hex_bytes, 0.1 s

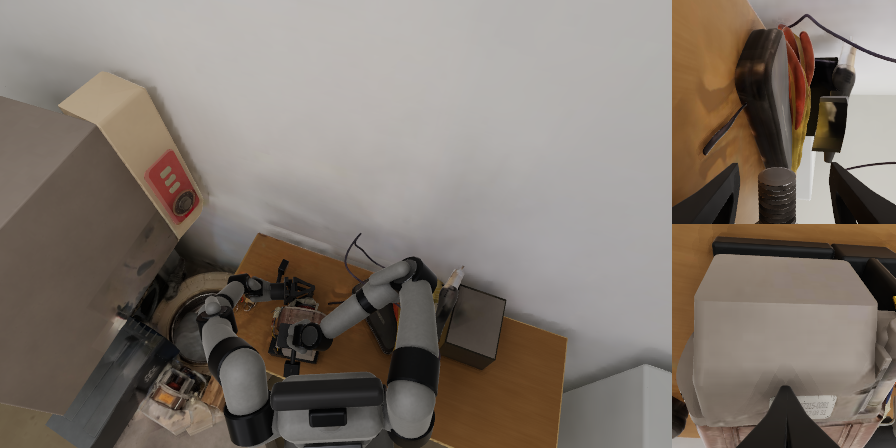R -137 1221 342, -3 97 23, -99 -6 11, 0. L -112 1286 520, 98 16 9, 17 -99 -3, 48. Camera 1366, -2 85 52, 100 2 0

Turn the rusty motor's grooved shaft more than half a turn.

800800800800800800FFF80180B8088057F98056B8
